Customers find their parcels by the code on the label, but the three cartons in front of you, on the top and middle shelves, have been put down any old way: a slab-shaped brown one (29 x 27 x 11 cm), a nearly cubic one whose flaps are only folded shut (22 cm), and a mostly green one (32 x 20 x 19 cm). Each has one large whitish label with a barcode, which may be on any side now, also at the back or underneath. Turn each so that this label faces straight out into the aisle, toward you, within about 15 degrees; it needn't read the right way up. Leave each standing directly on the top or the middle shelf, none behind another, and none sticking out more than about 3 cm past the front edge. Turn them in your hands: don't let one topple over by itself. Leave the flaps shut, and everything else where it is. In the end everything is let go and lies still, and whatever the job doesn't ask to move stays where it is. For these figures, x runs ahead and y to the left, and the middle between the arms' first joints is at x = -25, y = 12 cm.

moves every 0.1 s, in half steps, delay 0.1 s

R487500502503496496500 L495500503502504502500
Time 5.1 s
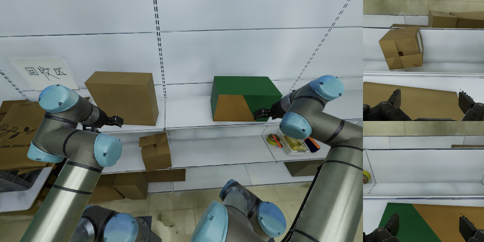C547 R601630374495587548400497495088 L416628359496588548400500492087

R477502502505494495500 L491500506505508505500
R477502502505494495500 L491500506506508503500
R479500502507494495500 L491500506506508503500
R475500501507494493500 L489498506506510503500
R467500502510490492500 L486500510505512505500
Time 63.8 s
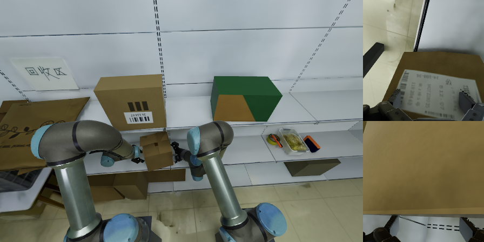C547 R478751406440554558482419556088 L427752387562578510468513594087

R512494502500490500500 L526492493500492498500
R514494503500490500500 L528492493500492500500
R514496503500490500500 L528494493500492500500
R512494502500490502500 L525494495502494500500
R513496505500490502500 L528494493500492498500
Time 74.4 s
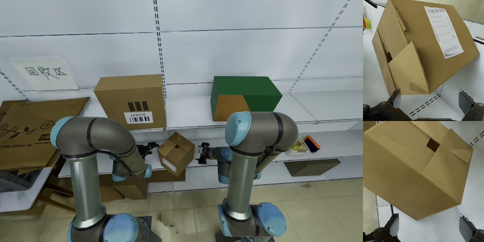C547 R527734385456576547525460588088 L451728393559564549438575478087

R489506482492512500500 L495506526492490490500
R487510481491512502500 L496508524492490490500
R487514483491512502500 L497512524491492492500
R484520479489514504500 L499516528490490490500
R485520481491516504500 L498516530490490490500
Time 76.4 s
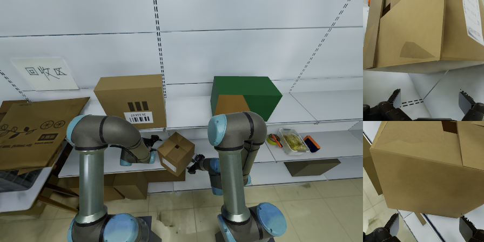C547 R515748372457579544557486581088 L455745411562571535454569444087

R493508495499504506500 L503512505494502499500
R495506495 L503510505494500501500
R495506495497502504500 L504510503
R495504495 L504510503494500501500
R495504495497502504500 L503508505
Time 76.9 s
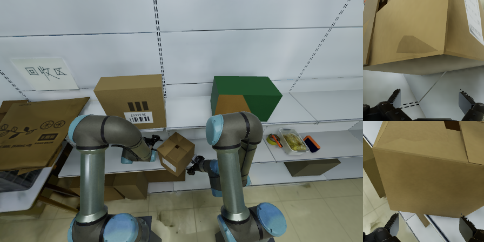C547 R514750371455578544559489580088 L455747412562572532453566441087

R496504497 L503508505494502501500
R496504497499502504500 L504508503
R496504497 L504506501496502501500
R496502497 L504504503
R498502498500500502500 L502506502496502499500
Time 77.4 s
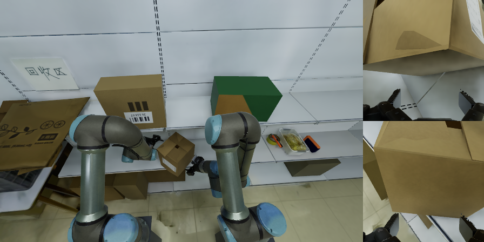C547 R513751371454577544560490579088 L456749412562573529452564440087

R498502498499500504500 L502506502
R496502497 L502506500496502501500
R498502498 L500506500
R498502498498502502500 L502506502
R498504498 L502502502498500500500
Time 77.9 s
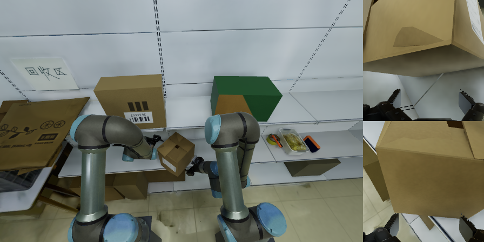C547 R513751370453577544560491579088 L457750413561574526451562439087

R498504498 L502504502
R496504497500502502500 L502504502
L502504502498500500500
R496502497 L502506500496502501500
L502504500
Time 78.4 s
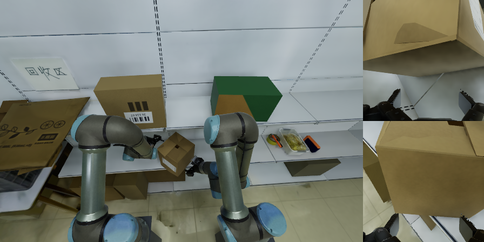C547 R512752370453576544561493579088 L457751413561575525451561437087

hold
hold
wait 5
R497500507500498502500 L505502493500498500500
R491502515500496502500 L510502488498496500500
R488502518 L516502483
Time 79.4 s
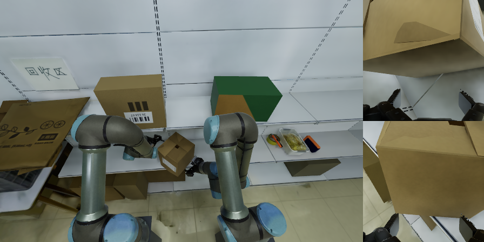C547 R511752371452576543561493579088 L458752412561575524451560437087

R489500516500494500500 L513502484498496498500
R489500514 L513502486
R490500512 L510504488498496500500
R491500513502496500500 L511504486
R492500511 L509504487
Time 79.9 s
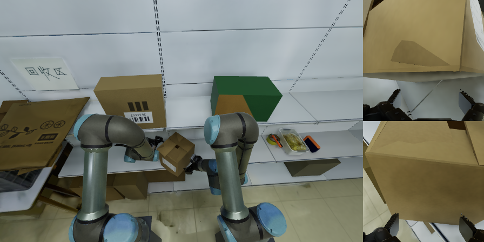C547 R509753374451576542559493581088 L461752410561575525453559435087

R492500511 L508500489498498500500
R495500507500498500500 L508502491
R495500507 L507502493
R495500507 L505502493500498498500
R495500507500498500500 L505502493
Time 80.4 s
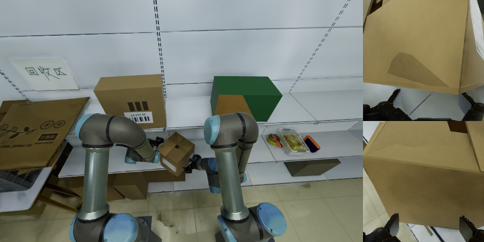C547 R508753376450576542557493582088 L462752408561575525454559434087

R495500505 L503504493
R497500506 L505504493
R497498506500498500500 L503504493498498500500
R497498504 L503502494
R495498503 L503502496
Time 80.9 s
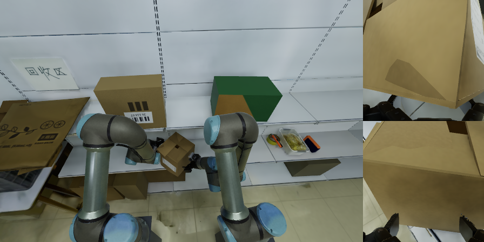C547 R507753377449576541556493583088 L463752407561575525455559433087

R495500503 L505502497
R495500503 L505502495
R496500501 L505502495
R496500501 L505502495
R496500501 L505502495
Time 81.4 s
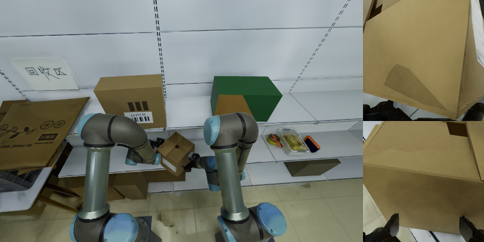C547 R506753377449576541556493583088 L464752406561575525455559433087

R495498503 L503502494
R495498503 L503502494
R495498503 L503502496
hold
hold
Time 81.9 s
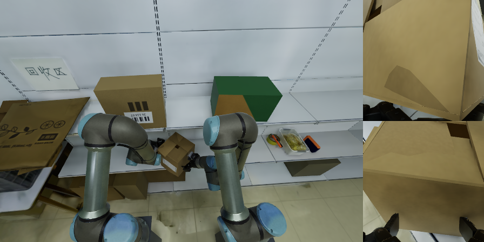C547 R506753378449576541556493583088 L465752406561575526455559433087

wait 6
R498494500 L503498496
R496492501 L505494497
R498480502 L505484497
R498474502 L503476496
R498476502 L503480496
R496488501 L503492496
